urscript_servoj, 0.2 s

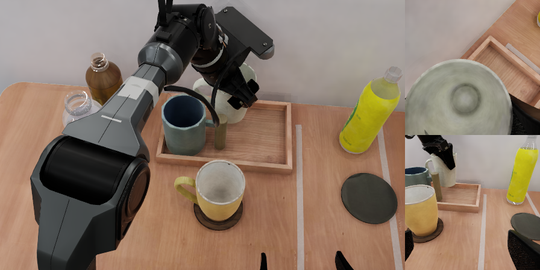R joints 3 4 0 11 21 -13, 175 -123 131, 93 14 -34, 15 -99 1, 100. L joints -14 118 -104 -15 59 37, 485 4 125, 32 -30 -90, -70 -72 -1, 79. Camera 2 -6 703, 54 8 -84, 14 -99 0
servoj([0.0470, 0.0669, 0.0071, 0.1995, 0.3724, -0.2182]) # right
rq_move(0) # right
servoj([-0.2421, 2.0596, -1.8195, -0.2543, 1.0292, 0.6466]) # left
rq_move(53) # left

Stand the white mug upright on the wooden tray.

servoj([-0.2250, 2.0891, -1.7761, -0.2803, 0.9739, 0.6836]) # left
rq_move(159) # left
